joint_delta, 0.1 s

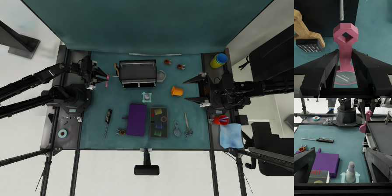R joints 1 -55 70 -2 -9 1, -8 -182 271, -3 99 -11, 100 3 2, 67. L joints 51 -41 67 -55 43 84, 98 240 146, 3 -74 -67, -100 -4 -1, 15. Camera -154 5 783, 21 -1 -98, 1 -100 1

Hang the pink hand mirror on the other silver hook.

L507509497492499501485
